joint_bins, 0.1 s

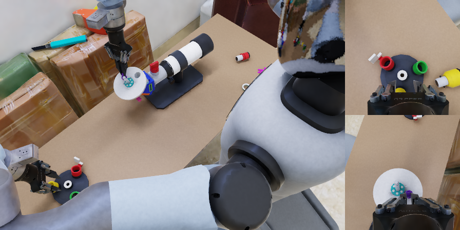R joints -132 -86 82 56 56 -18 -73, 539 34 665, -19 16 -97, 94 30 -14, 11. L joints 127 37 -55 -72 -27 -33 53, 438 423 531, -14 -23 -96, -87 50 0, 40. Camera -15 357 1415, 36 -37 -86, -72 -70 0

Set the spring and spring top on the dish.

128 129 128 131 127 128 130 0 128 128 128 128 128 128 128 98
